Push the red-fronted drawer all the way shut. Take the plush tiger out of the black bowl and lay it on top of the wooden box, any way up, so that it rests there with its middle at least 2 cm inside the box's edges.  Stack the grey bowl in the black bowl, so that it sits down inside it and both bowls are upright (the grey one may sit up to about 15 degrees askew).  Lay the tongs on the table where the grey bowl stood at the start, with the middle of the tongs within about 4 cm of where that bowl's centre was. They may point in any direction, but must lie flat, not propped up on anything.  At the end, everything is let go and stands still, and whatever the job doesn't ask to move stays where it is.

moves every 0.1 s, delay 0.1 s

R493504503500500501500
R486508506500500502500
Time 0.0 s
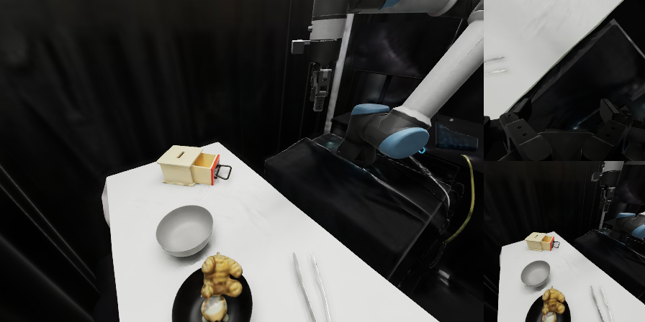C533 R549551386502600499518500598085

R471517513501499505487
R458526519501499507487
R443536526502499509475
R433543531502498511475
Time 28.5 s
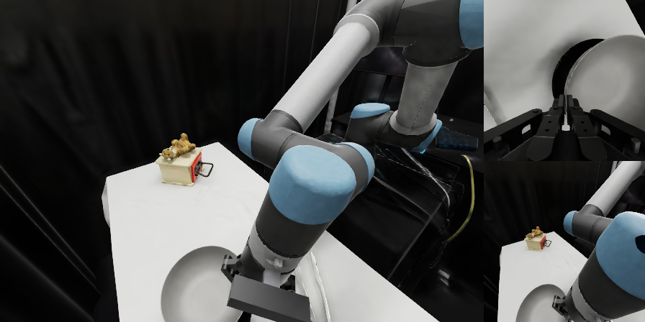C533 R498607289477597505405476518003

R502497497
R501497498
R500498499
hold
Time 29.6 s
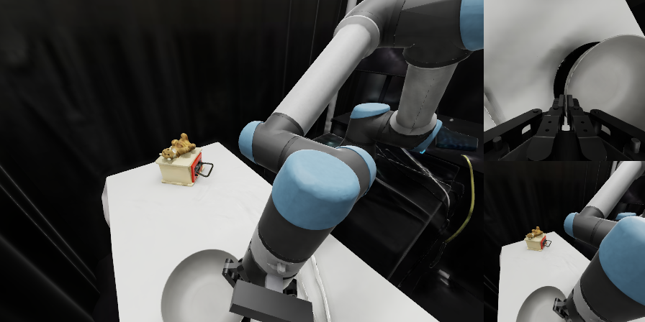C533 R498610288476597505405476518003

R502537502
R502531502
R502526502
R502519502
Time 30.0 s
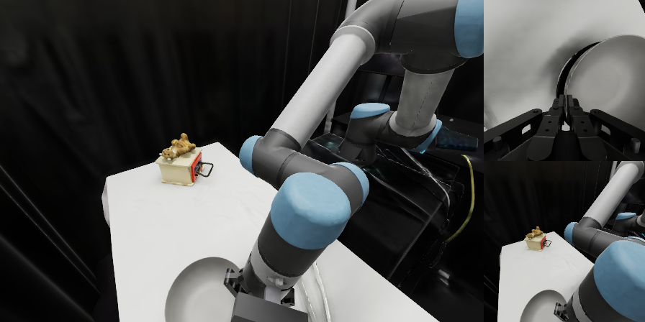C533 R498617288476597504405476518003

R502514502
R502510502
R502507502
R502506501
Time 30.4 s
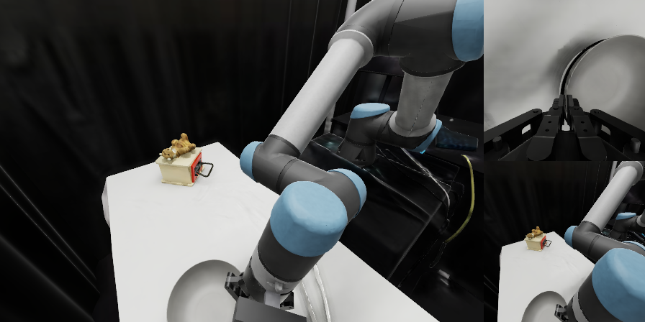C533 R498620288476597505405476518003

R501504501
hold
hold
hold
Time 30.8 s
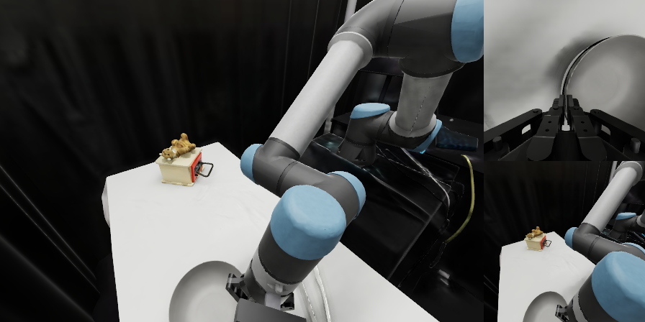C533 R499621289477597505405476518003

R500498500
R500498500
R500498500
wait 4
R500498500500500500529
R500498500500500500529
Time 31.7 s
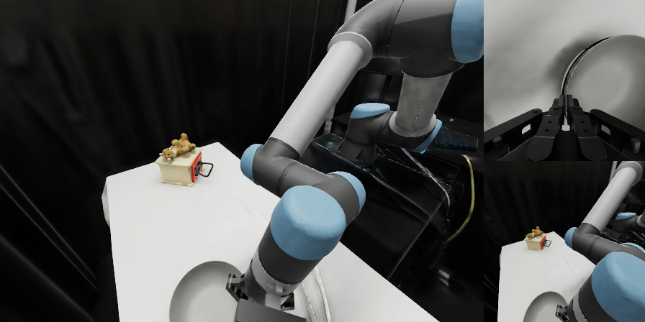C533 R499621289477597505405476518003

R500498499500500500529
R499499499500500501529
R499499499500500501521
R499499499500500501505
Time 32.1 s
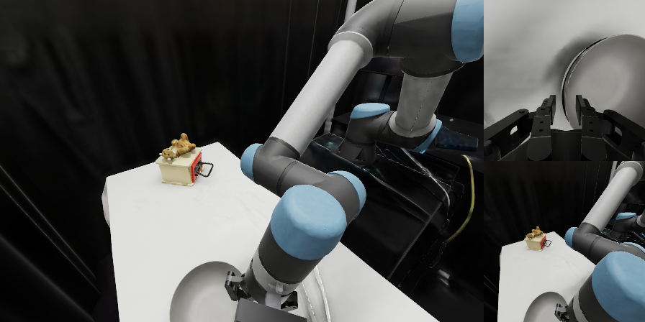C533 R499621289477597505405476518032

hold
hold
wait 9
R503491500500500499505
R505482500500500499505
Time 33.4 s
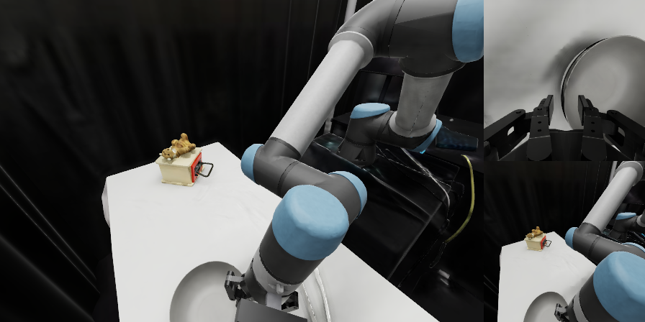C533 R499621289476597505405475518032

R515474501499499498514
R523469502499498497514
R541478507499494493523
R556489512499490489521
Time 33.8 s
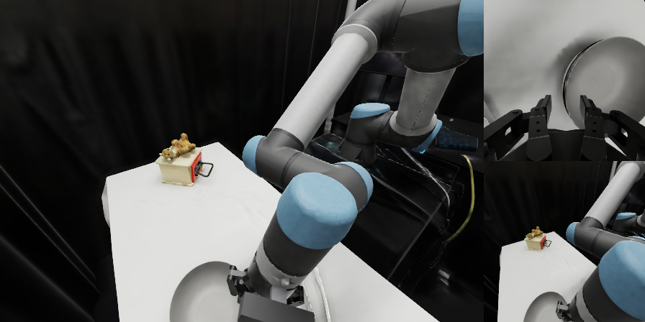C533 R502614289477597504404477517043

R573507518499486484529
R586522522499483481526
R585535523499484482519
R582543522499487485514
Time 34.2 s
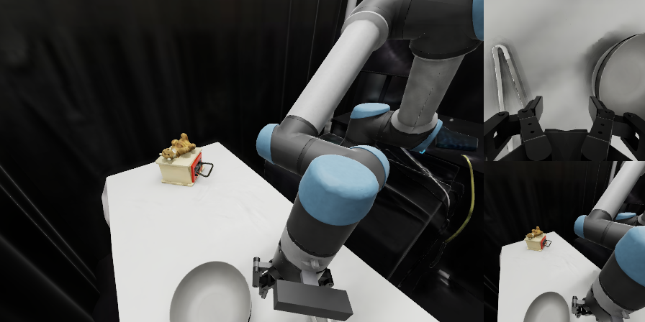C533 R519616293490599501401489506066

R566542518499490489506
R552538515500493492500
R535527510500495495500
R522517507500497497500
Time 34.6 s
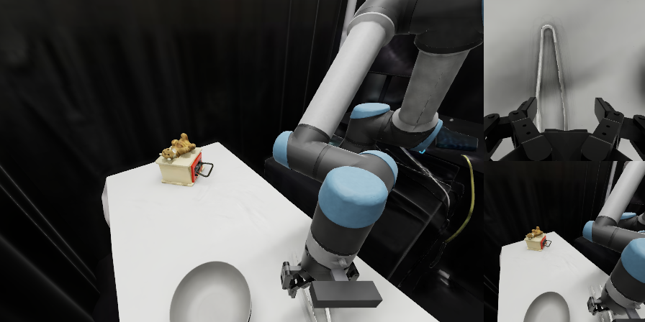C533 R534625296498600500400498498072

R513511504
R507507503
R504505502
R503504502
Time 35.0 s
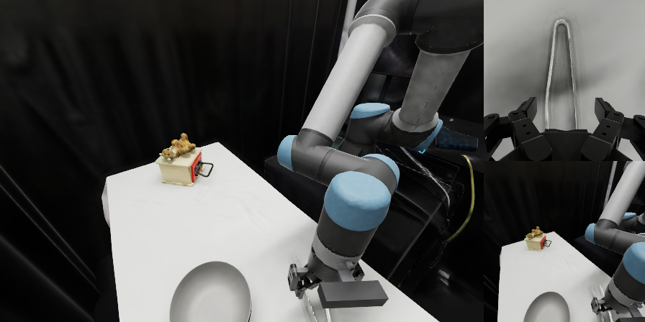C533 R536627297499600500400499497072

R503503502
R502503502
R501502501
hold
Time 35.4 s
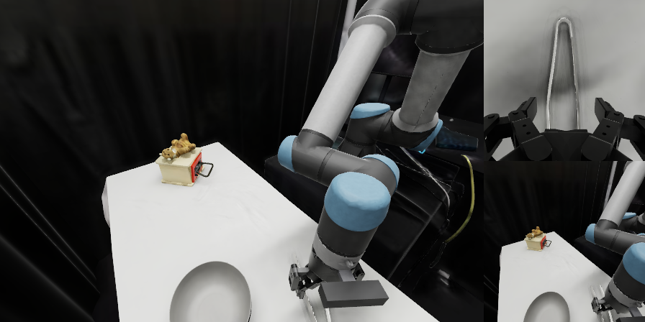C533 R537628298500600500400500497072

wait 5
R500509500
R501518499
R501525499
R502529499
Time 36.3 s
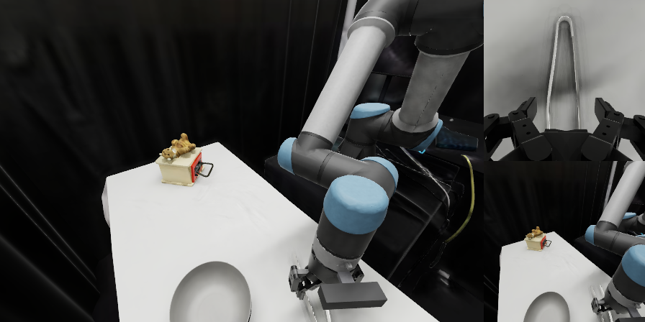C533 R537631297500600500400500497072

R502526500
R502523500
R502516500500500500460
R502510500500500500460
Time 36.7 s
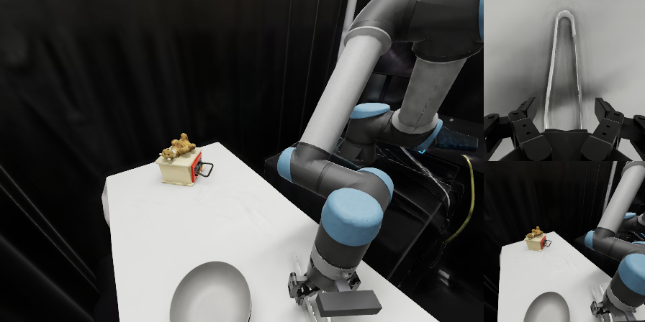C533 R537637297500600500400500497072

R502504501500500500460
R501501501
R501498501500500500460
R501497501500500500460
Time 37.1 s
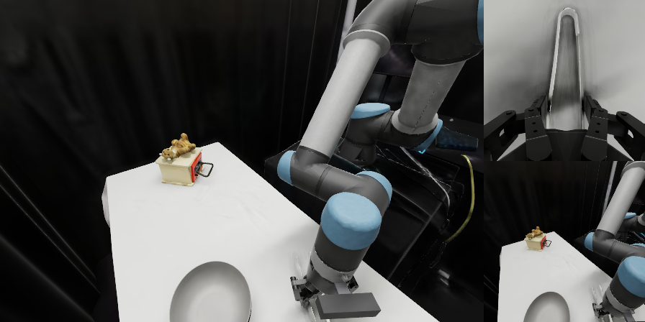C533 R538638297500600500400500497033

R501497500500500500467
R501497500500500500468
R500497500500500500473
R500497500500500500473
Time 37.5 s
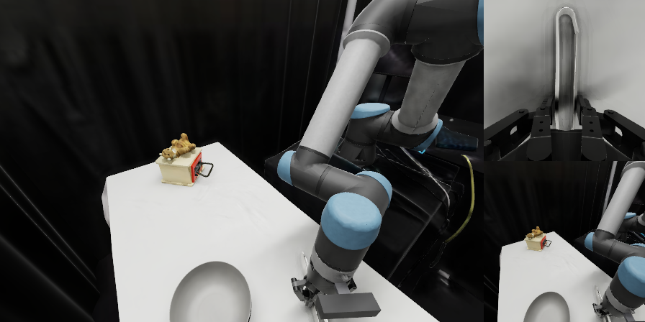C533 R538638297500600500400500497027

R500497500500500500473
R500497500
R500497500
R500497500
R500498500
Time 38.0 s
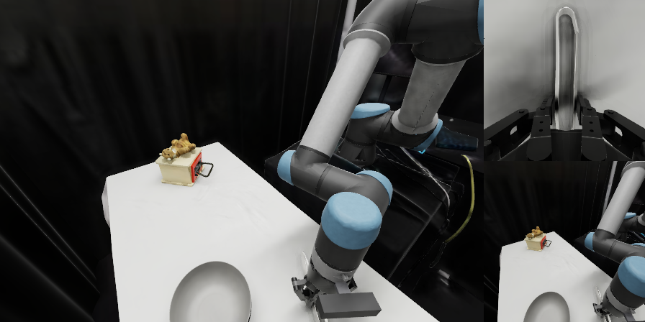C533 R538637297500600500400500497027

hold
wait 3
R497491501
R494482503
R487461506
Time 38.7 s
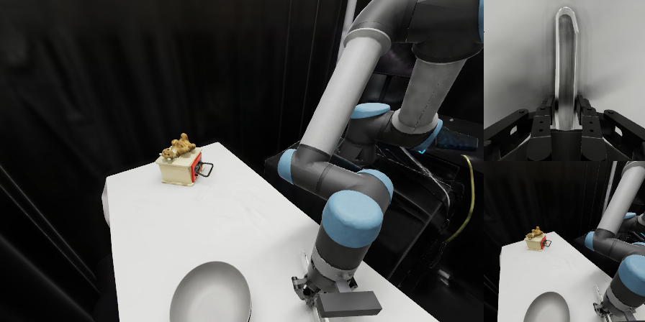C533 R538636298500600500400500496027

R481444509500501500490
R467430515500502500490
R455422521500503500490
R438429530500506500490
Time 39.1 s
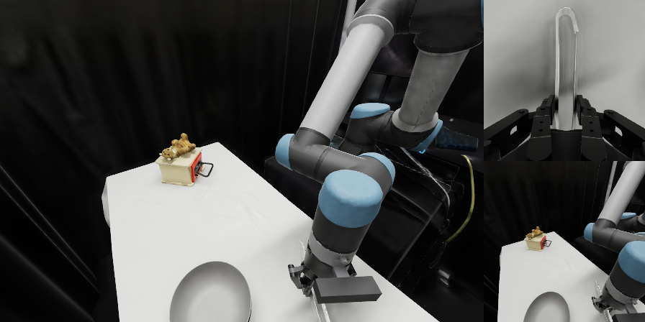C533 R533623300500600500400500497027

R425439537500509500490
R414456544500512500490
R406470548500513500490
R402481550500514500490
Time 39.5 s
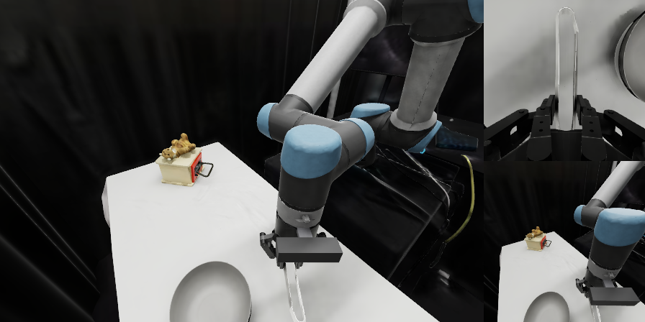C533 R515609309500600501400500505027

R399488552500514500490
R398495552500513500490
R398498553500512500490
R398503553500511500490
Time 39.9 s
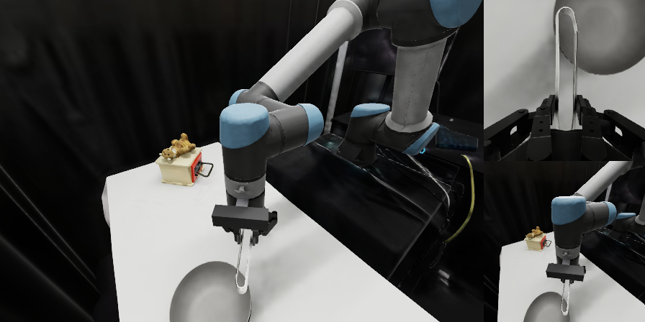C533 R492606320500600500401500516027

R398507554500510500490
R405521551500509500490
R411534548500507500490
R427553540500505500490
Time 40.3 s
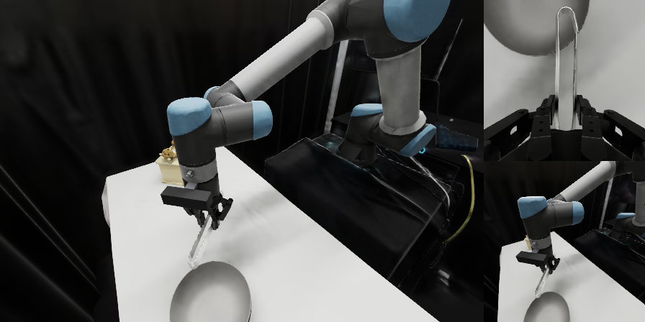C533 R469608332500600500403500524027

R440568532500503500490
R456570524
R468568518
R478557513
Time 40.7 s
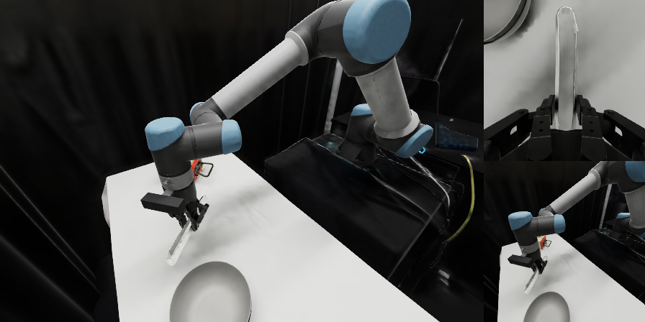C533 R455623339500600500403500526027

R484547509
R488535507
R491527505
R493518504
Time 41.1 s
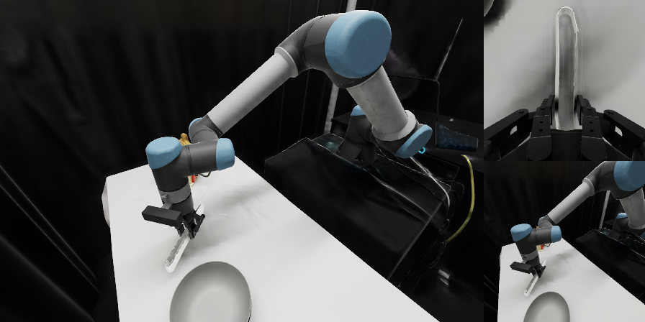C533 R452633341500600500403500526027

R495512503
R496508503
R496506503
R497504502
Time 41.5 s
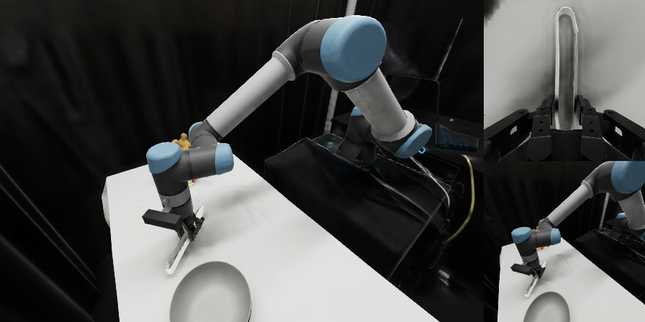C533 R452636341500600500403500526027

R498502502
hold
hold
hold
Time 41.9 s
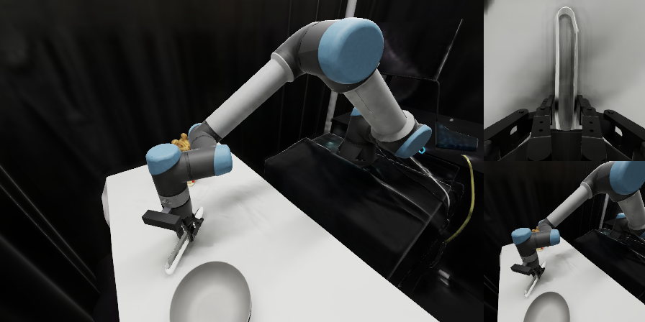C533 R451637342500600500403500526027

hold
hold
R500499499500500500539
R500499499500500500539
R500499499500500500539
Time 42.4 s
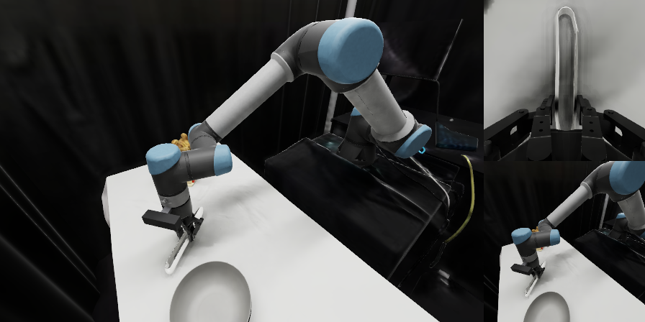C533 R451637342500600500403500526027

R500499499500500499539
R500499499500500499536
R500499500500500500520
R501500500500500500505
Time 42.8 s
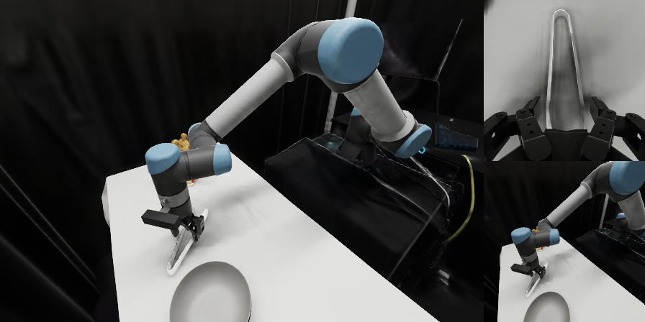C533 R451636341500600500403500526066

hold
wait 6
R500490500
R499481500
R499462500
